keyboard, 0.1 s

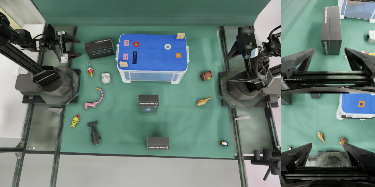R 305 564 268, -43 90 0, 1 0 100, 74. L -332 782 498, 88 42 23, 24 3 -97, 69. Camera 873, -1 95 30, 100 1 0

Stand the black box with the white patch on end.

R> w1 L> d1 f3 s2 e1 l1 x1
